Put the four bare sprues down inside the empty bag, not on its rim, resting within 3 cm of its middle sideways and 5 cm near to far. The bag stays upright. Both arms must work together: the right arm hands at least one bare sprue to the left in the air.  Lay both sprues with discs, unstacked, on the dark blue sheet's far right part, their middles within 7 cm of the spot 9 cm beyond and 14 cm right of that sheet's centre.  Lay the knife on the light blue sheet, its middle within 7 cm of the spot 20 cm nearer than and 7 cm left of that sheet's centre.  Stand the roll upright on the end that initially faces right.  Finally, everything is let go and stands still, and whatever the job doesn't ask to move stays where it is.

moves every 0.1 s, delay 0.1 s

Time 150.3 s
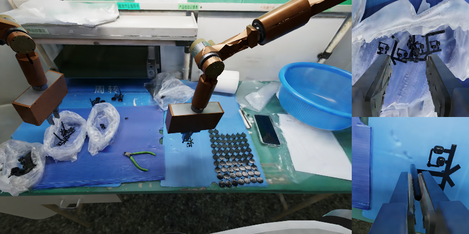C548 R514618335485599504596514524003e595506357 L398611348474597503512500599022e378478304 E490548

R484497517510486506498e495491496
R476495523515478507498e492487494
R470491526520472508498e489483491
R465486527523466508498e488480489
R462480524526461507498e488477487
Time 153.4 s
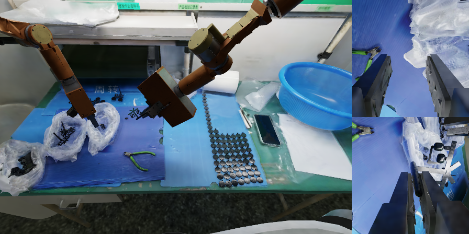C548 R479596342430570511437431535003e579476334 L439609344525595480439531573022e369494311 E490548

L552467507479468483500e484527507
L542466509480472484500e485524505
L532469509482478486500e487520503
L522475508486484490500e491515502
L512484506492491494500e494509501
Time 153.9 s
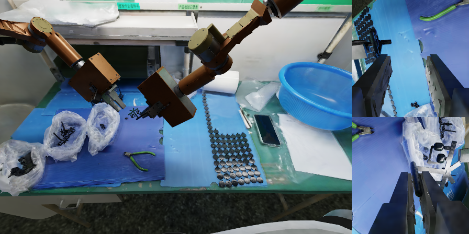C548 R479596342430570511437431535003e579476334 L463593348562574473428567518022e361506314 E490548

L504494503497497498500e498503500
hold
hold
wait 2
L507505496e502502502
L520514488e508505506
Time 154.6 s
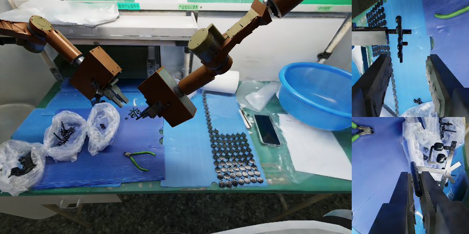C548 R479596342430570511437431535003e579476334 L465590349566570473430570511022e360508314 E490548

L523516486e510505506
L512509491e506503503
L503502498
hold
hold
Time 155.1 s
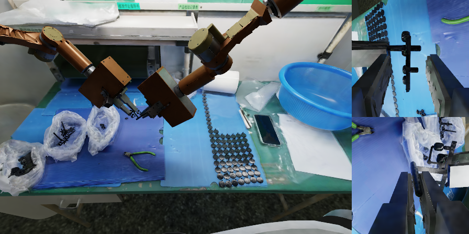C548 R479596342430570511437431535003e579476334 L471595344566570472430570511022e363509316 E490548

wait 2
L499500500500500500478
L500500500500500500478
L501499500500500499493
L500500500500500500493
L500500500500500500493
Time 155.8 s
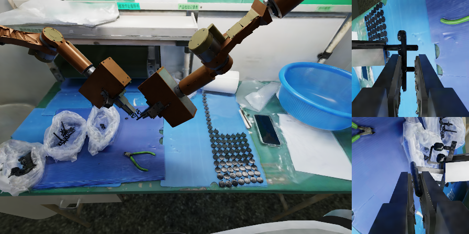C548 R479596342430571511436431536003e579476334 L471596344566570472430570511007e363510316 E490548

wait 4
R500500500500500500540
R500500500500500500540
R500499500500500500525
R500500500
hold
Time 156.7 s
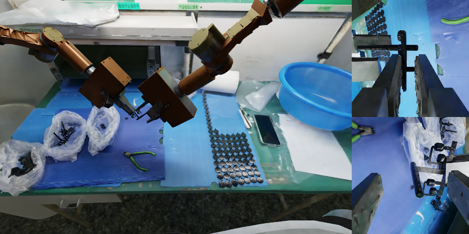C548 R479596342430571511436431535043e580475334 L471595344566570472430570511007e363510316 E490548

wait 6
R508491499e509492495
R523476497e525477486
R526473497e528475483
R513484499e515487490
R503496500
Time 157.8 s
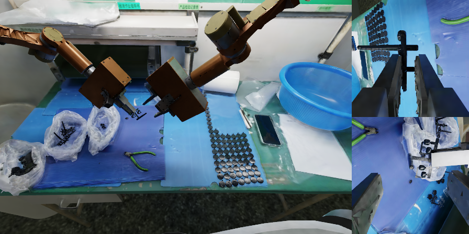C548 R486588341430570511437431535043e586469330 L471595344566570472430570511007e363510316 E490548

hold
hold
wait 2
L499500500500499500494e499499499
L497502500499498502494e499498499
L494504500497497504494e500496499
